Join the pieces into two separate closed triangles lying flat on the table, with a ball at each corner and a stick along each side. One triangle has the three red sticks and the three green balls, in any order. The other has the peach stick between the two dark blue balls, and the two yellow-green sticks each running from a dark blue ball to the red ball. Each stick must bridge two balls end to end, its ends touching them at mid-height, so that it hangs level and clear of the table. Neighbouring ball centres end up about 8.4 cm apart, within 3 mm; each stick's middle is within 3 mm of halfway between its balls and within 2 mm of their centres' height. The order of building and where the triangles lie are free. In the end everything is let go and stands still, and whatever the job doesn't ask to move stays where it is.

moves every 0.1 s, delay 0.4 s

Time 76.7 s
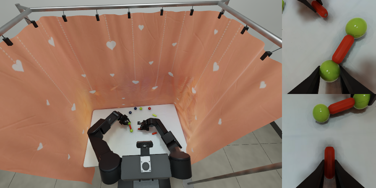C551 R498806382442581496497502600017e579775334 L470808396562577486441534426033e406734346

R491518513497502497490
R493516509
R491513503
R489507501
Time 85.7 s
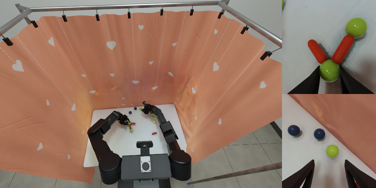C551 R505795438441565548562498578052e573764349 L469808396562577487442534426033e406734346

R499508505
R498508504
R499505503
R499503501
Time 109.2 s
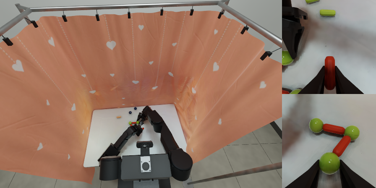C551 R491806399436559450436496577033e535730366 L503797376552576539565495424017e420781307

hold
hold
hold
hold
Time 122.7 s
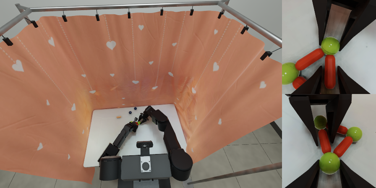C551 R494807398436559451437495577033e546730369 L490807389541578548581492442027e420781306

L493485479505490499500
L500487488503495497500
L501493489503495497500
L497495491504492498500
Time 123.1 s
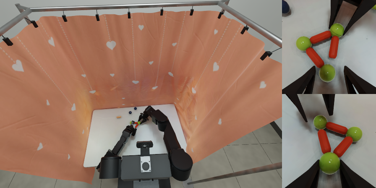C551 R494807398436559451437495577033e546730369 L482802380527575560592499460051e419784294

L498499487502492498500
L501497490502494498500
L503497497502497498500
L504500500
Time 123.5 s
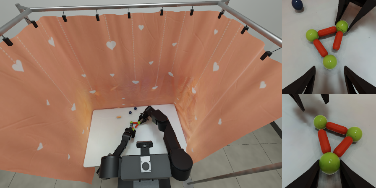C551 R494807398436559451437495577033e546730369 L479800375520573566595501470051e421786287

L503503502
L503505503
L502505502
L502503501
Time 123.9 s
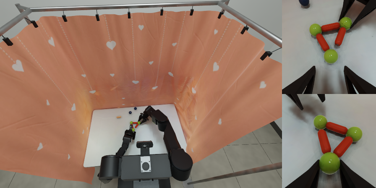C551 R494807398436559451437495577033e546730369 L478800373515571569597502477051e424787282

L503500501
L503500501
L503500500
L502500500
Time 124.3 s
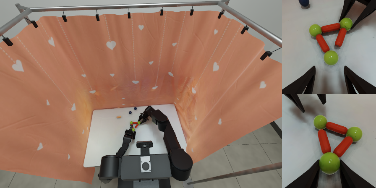C551 R494807398436559451437495577033e546730369 L478801374515571569597502477051e424788282

hold
hold
hold
hold
hold
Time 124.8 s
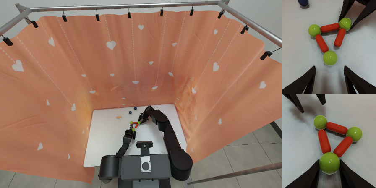C551 R494807398436559451437495577033e546730369 L479801374516571569597501477051e425788282

L500503503
L501507506
L501511507
Re494500499 L501512509
Re494500499 L501510511
R504502502501498497490 L501508511
R500497503 L500504508
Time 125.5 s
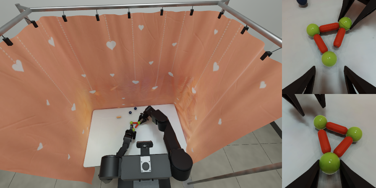C551 R494807398436559451437495577033e546730369 L480803374516570569597500477051e425788282

R499499504 L500503506
R501499503 L500503507
R502500502 L500502507
L500501506
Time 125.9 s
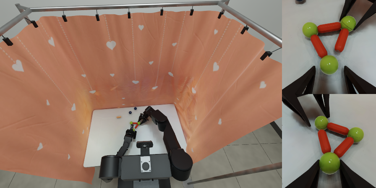C551 R494807397436558450436496577033e544730369 L480808377516571569597500477051e426788284

L501500505
L501499505
L500497504
L500496504
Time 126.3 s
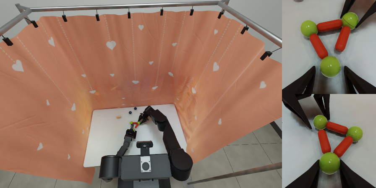C551 R494807398436559451436496577033e543729369 L480810378516571568597500477051e427788284

L500496503
L500496503
L500497502
L500498501501500500475
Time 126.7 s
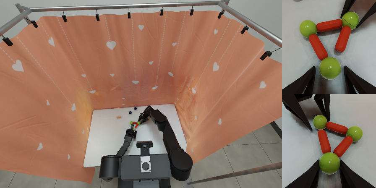C551 R494807398436559451436496577033e543729369 L480811379516571568597500477051e427788285

L500499501500500500475
L500499500500500500486
L500499501501500500494
L500499500500500500494
L500500500500500500493
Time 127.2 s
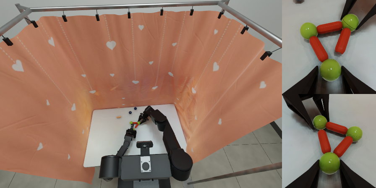C551 R494807398436559451436496577033e543729369 L480810379516571569597500477037e427788285

L501498500
L502497499500500500504
L503495499
L505495499500501500490
L505495499
L503495500502500500504
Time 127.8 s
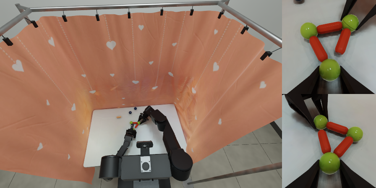C551 R494807398436559451436496577033e543729369 L480810380516571569597501477034e427788285

L503495500
L504496499
L504497499500501500490
L503498499
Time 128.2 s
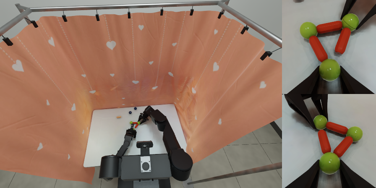C551 R494807398436559451436496577033e543729369 L480810379515572568597501477033e427788286

L501499500501500500504
hold
hold
L500500499499500500490
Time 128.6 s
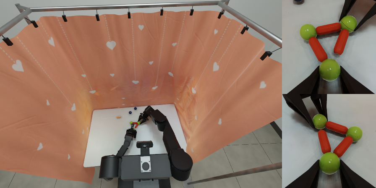C551 R494807398436559451436496577033e543729369 L481809379515571569597501477034e427789286

hold
L500500500500500500504
hold
hold
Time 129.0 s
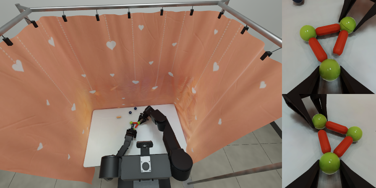C551 R494807398436559451436496577033e543729369 L481809380516571569597501477034e428789286

L501501499
L501502499500500500490
L502502500
L502502501500500500504
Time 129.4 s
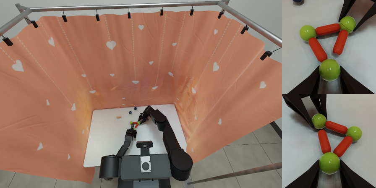C551 R494807398436559451436496577033e543729369 L481809379516571569597501477033e428789286

L501502501
L500503501
L499502501
L499502501500500500490
hold
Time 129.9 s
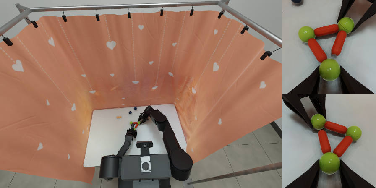C551 R494807398436559451436496577033e543729369 L482808379516571569597500477033e428789286

L499502500499500500504
hold
hold
hold
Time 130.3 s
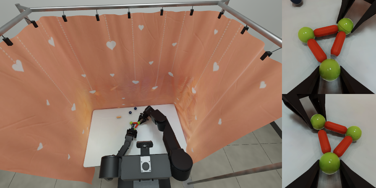C551 R494807398436559451436496577033e543729369 L482808380516570569597500477033e428789286

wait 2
L499501500500500500490
hold
L499501500500500500504
L499502500
L499504500
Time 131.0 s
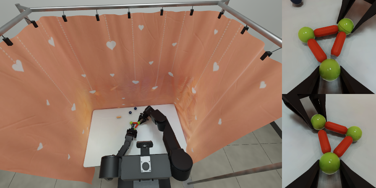C551 R494807398436559451436496577033e543729369 L482808380516570569597500477034e428789286

L499503500500500501490
L499502499500500501504
hold
hold
